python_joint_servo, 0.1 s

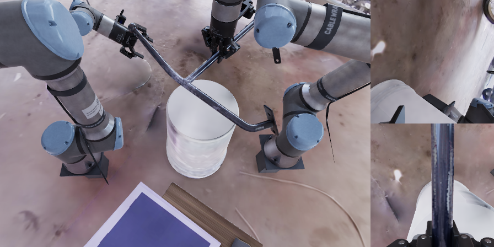R joints -15 -71 -102 -96 90 119, 223 -119 545, 1 -1 -100, -70 -71 0, 24. L joints -81 -95 -120 -80 38 10, 432 145 380, -13 -82 -56, 26 -57 78, 87. Camera -310 15 1104, 45 -3 -89, -3 -100 1
right.servo_j([-0.264, -1.247, -1.789, -1.680, 1.563, 2.085])
right.gripper.move(0.024)
left.servo_j([-1.414, -1.658, -2.089, -1.399, 0.660, 0.176])
left.gripper.move(0.087)

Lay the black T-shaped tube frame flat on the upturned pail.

right.servo_j([-0.123, -1.254, -1.897, -1.557, 1.573, 2.147])
right.gripper.move(0.000)
